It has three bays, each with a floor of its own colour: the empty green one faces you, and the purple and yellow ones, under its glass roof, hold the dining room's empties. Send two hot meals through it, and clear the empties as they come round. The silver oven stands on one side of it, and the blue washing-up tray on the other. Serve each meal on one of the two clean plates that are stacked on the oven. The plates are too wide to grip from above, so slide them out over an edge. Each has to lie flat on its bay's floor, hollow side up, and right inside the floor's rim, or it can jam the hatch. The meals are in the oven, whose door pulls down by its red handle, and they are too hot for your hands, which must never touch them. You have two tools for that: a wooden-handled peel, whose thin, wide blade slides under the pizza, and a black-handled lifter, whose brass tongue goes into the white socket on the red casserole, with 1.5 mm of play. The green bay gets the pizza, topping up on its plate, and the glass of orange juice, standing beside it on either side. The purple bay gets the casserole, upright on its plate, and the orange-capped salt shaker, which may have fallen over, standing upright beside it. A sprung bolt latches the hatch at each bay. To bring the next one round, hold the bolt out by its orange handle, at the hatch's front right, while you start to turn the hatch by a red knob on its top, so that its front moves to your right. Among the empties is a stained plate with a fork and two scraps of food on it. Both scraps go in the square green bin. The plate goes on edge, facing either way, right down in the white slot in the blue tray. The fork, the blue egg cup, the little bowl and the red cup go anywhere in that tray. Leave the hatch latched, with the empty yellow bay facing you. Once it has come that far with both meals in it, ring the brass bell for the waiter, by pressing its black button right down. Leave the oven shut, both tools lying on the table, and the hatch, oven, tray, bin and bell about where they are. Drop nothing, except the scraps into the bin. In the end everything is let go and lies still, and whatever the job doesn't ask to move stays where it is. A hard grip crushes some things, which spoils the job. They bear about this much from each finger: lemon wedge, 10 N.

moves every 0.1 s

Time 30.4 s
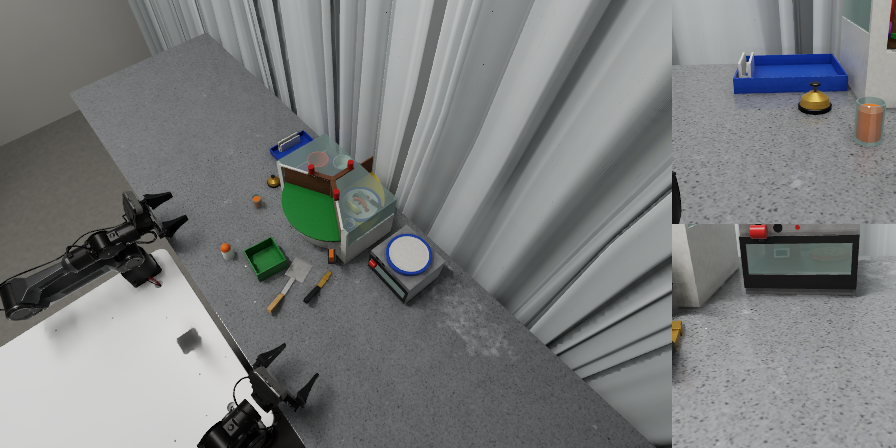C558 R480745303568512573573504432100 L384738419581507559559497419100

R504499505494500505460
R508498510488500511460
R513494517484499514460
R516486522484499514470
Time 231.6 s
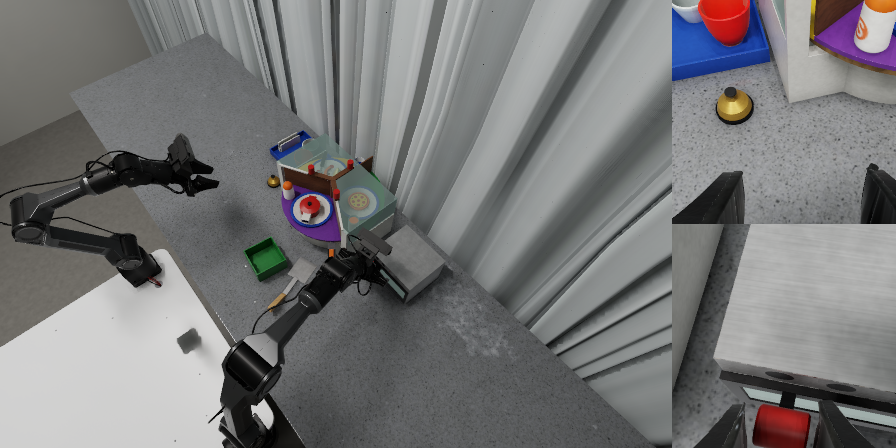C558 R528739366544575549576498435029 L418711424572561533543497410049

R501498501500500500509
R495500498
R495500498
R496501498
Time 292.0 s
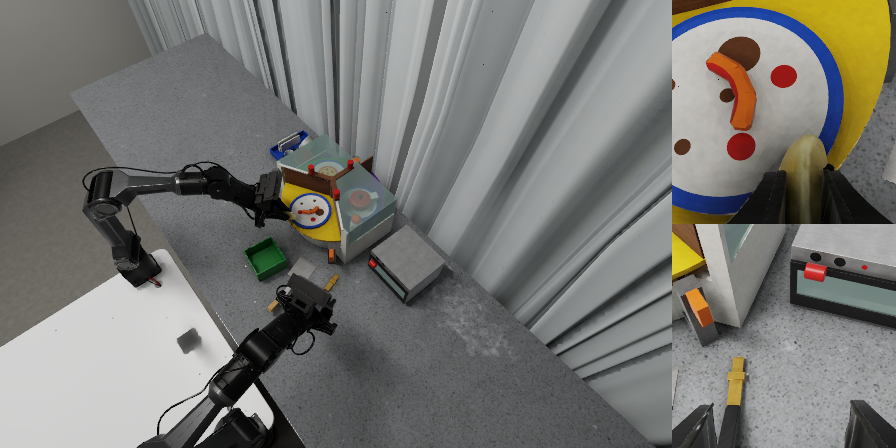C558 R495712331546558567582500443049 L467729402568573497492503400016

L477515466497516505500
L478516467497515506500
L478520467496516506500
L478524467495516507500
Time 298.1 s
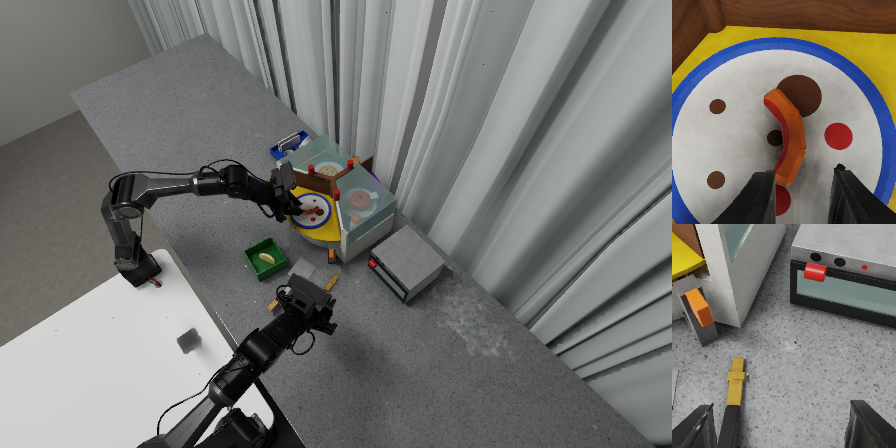C558 R495712331546558567582500443049 L477728408564576510524493403024

L502484507505499495500
L502484507505500495500
L502484507505500495500
L502485506505500495500
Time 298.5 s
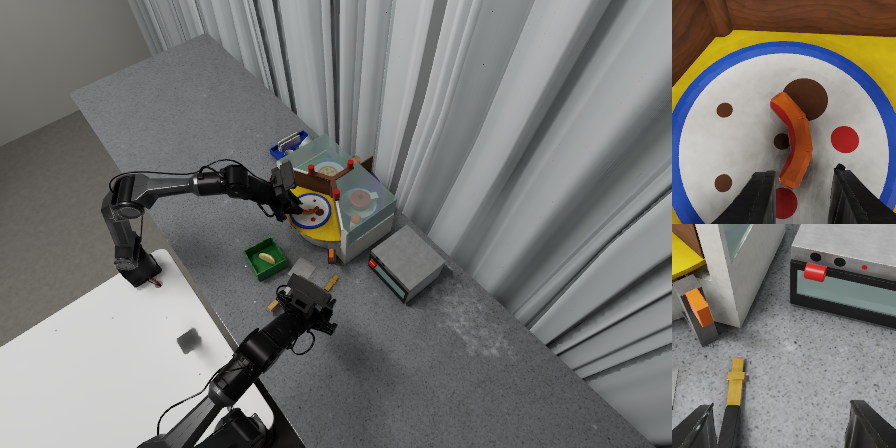C558 R495712331546558567582500443049 L477727409564576512524495403024

L501486504504500496500
L501489502502500497500
L500492500
L500496500
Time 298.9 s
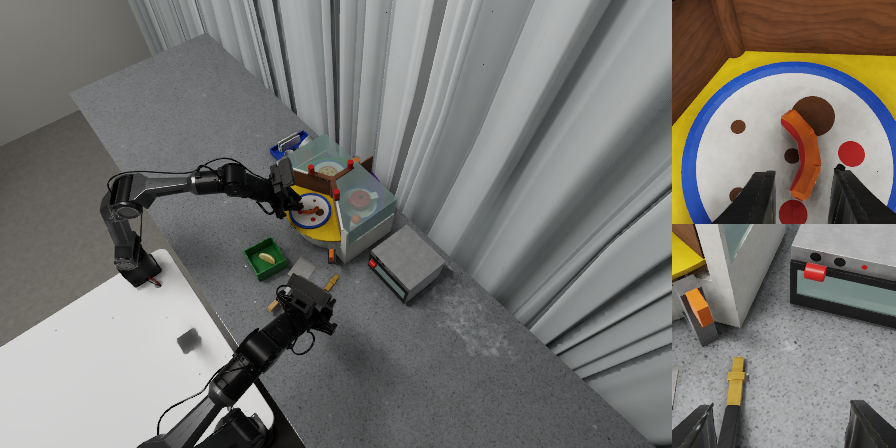C558 R495712331546558567582500443049 L477724410566573514524497403024

hold
hold
hold
L507509501500499500500
L512516502500498500500
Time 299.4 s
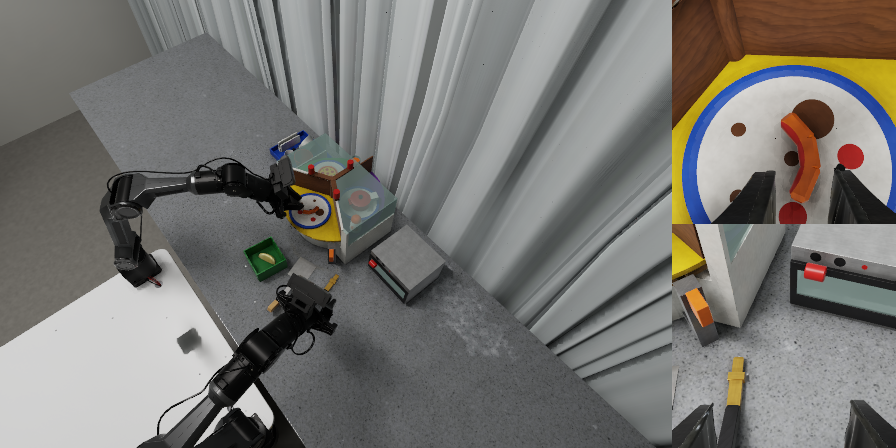C558 R495712331546558567582500443049 L478724410567573514524497403024

L513518502
L513522502500498501500
L511521502
L510519502500498501500
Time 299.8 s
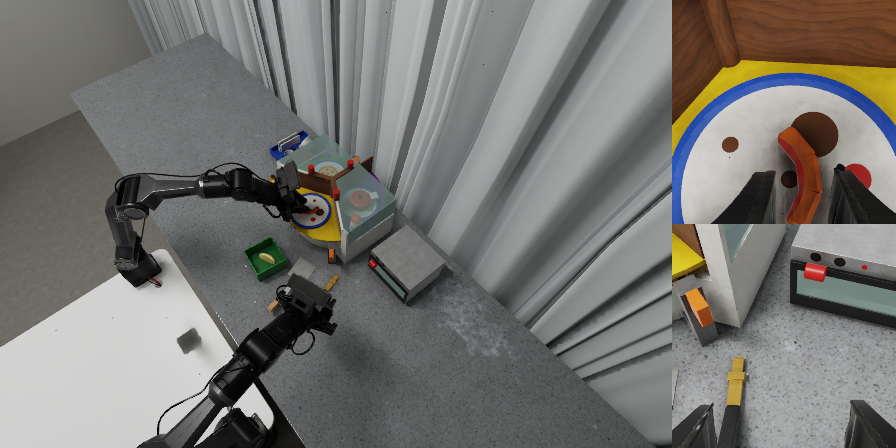C558 R495712331546558567582500443049 L481728411567572516526497403024

L508517502
L507516502
L507514502
L505512502
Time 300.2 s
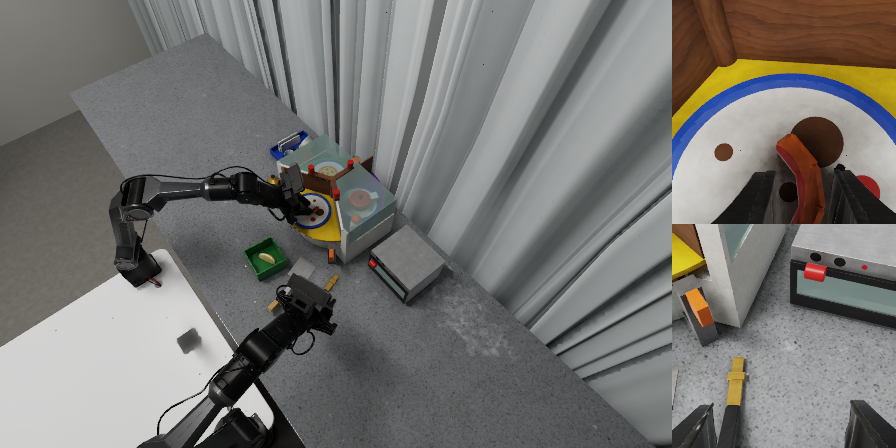C558 R495712331546558567582500443049 L483732411567572516527497404024

L505512502
L505512502
L504511502
L502509501
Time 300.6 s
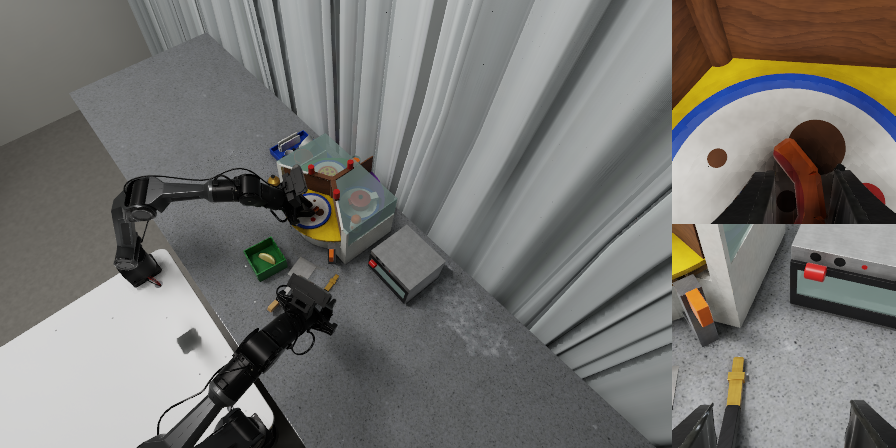C558 R495712331546558567582500443049 L485734411567572516527497404024

L501506501
L500506501
L500506501
L500506501
L500506501500500501476
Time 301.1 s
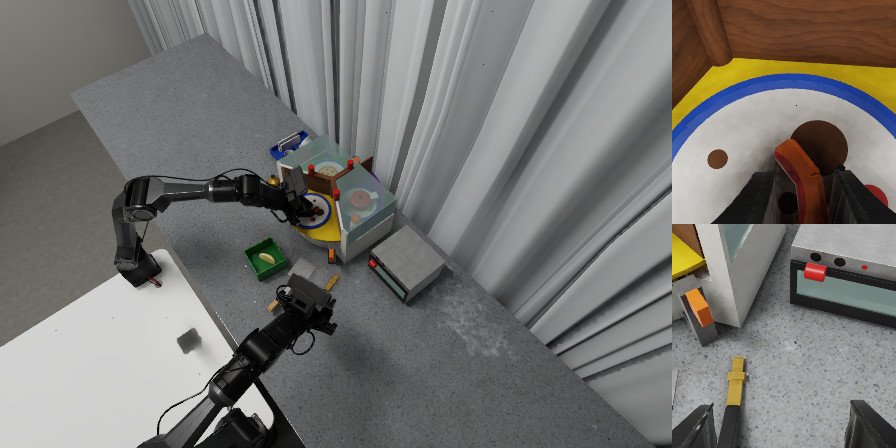C558 R495712331546558567582500443049 L485734411567572516527497404017

L500505501500500501476
L500503500500500501490
L499503500500500501491
L499503500500500501491
L499503500500500501491
L499503500
L499503500
L499502500
L499502500
L499502500
L499502500
L499502500
L499502500
L499502500
L499502500
L499502500
L499502500
hold
L499491500
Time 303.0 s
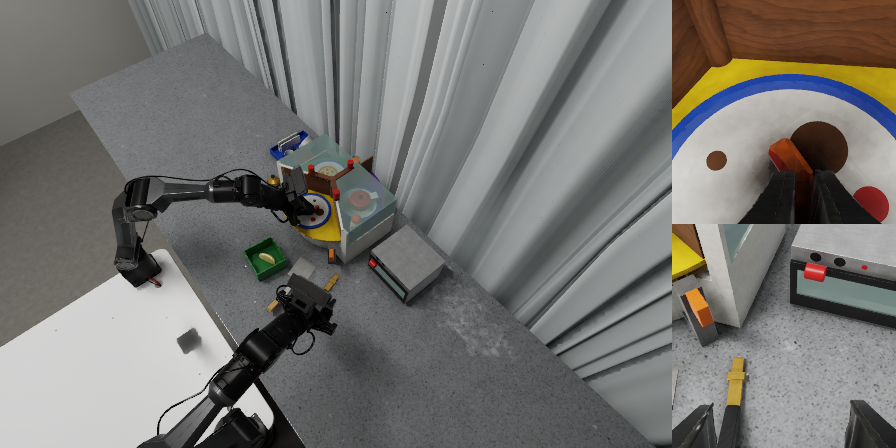C558 R495712331546558567582500443049 L485734411567572516527497404010

L499480500
L488479490499500501491
L479479479498501501491
L480479477498502498491
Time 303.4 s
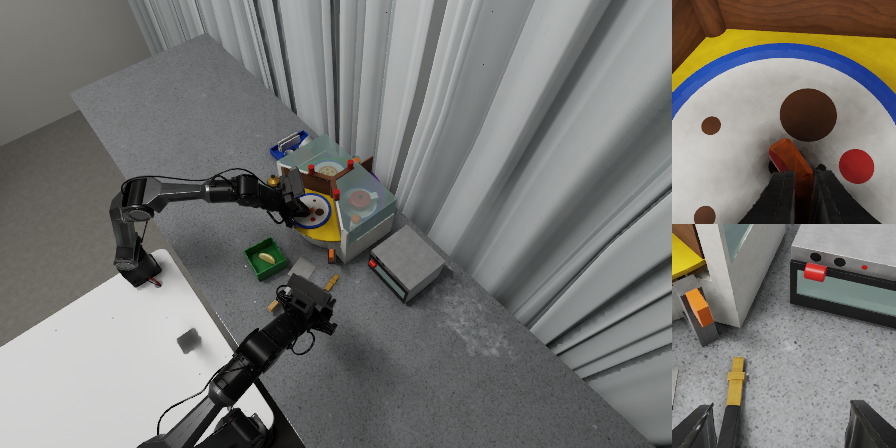C558 R495712331547558567582500443049 L480734408563576515526498404010

L478483474498503499491
L475488473499503499491
L473491472499503500491
L473495471499504500491
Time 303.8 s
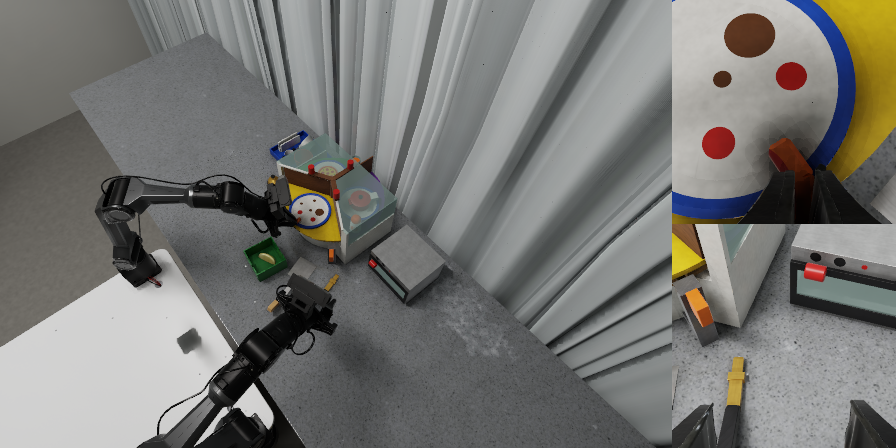C558 R495712331547558567582500443049 L471733400561579512523497403010

L473500471499504501491
L473505471499504502491
L474510471499504503491
L476510473499505503491
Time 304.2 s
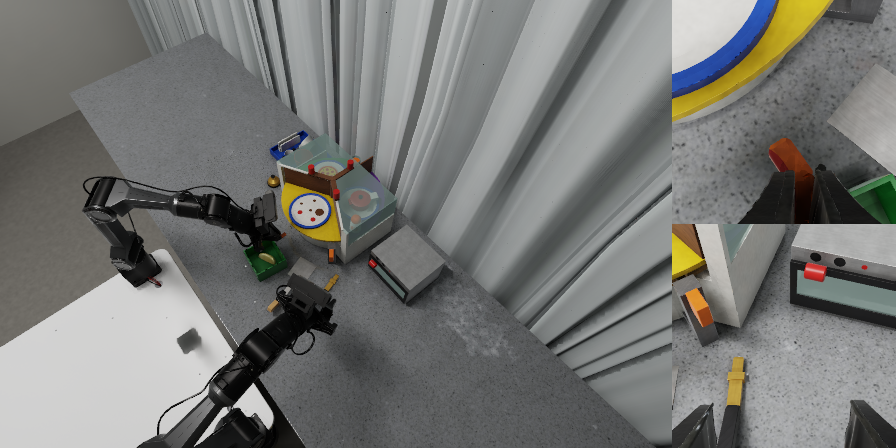C558 R495712331547558567582500443049 L461738390556583508518498402010

L478510474499505503491
L487504483500503501491
L490506486500502500491
L492508489500502500491
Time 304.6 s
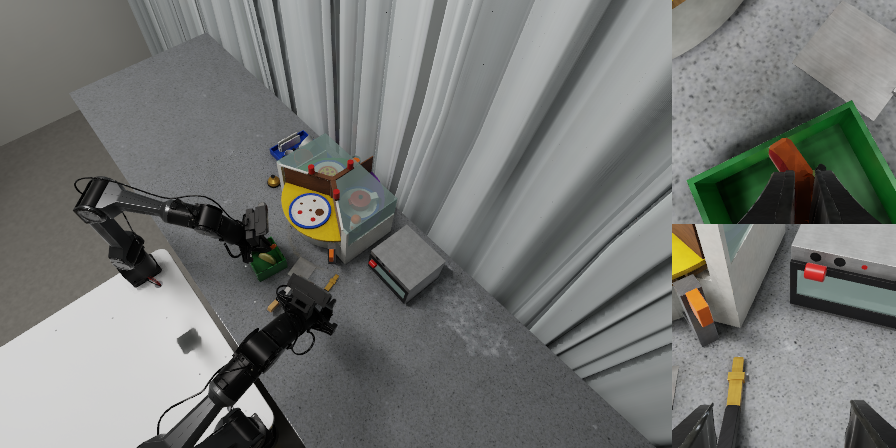C558 R495712331547558567582500443049 L454743384552585506514499401010

L492510489500502501491
L494509490
L496506492500501500491
L500504494
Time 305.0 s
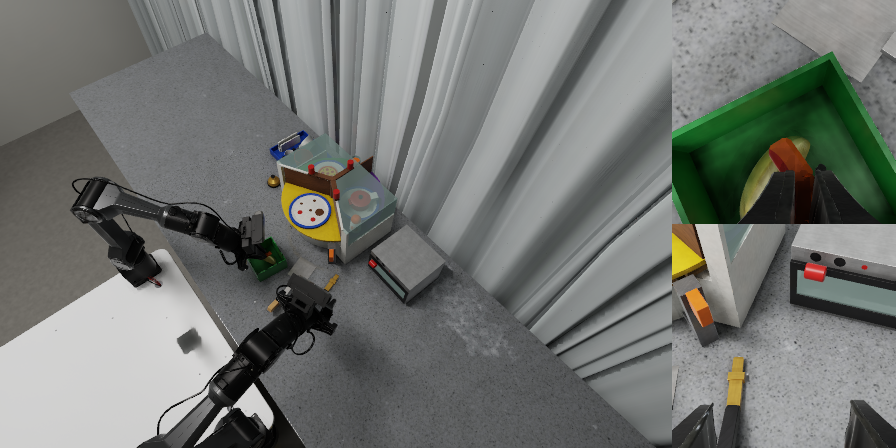C558 R495712331547558567582500443049 L451748381550586505512499401010

L503503496499501497491
L505503497499500496491
L505504498499500496491
L505503498499500496491
